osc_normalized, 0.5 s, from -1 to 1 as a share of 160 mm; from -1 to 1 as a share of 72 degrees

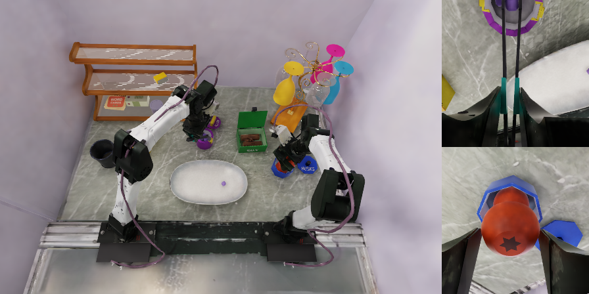R 279 -316 86, 24 28 -93, 76 -65 0, 70. L 345 66 149, 18 -10 -98, -50 -87 0, 19. Camera -156 5 976, 48 -4 -87, 0 -100 5

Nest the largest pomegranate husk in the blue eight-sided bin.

[-0.003, 0.000, 0.000, 0.000, 0.000, 0.000, -0.27, -0.002, 0.001, 0.007, 0.000, 0.000, 0.000, 1.00]
